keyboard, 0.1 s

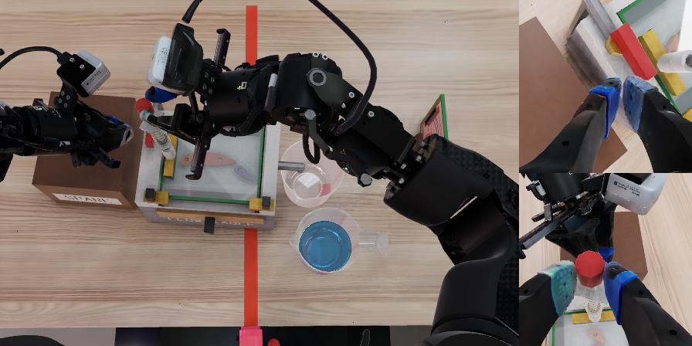R -124 611 265, -85 50 15, 17 -1 99, 18. L -177 735 282, 58 77 28, 72 -33 -61, 4. Camera 896, 0 96 29, 100 0 0

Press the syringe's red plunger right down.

R> f2 x18
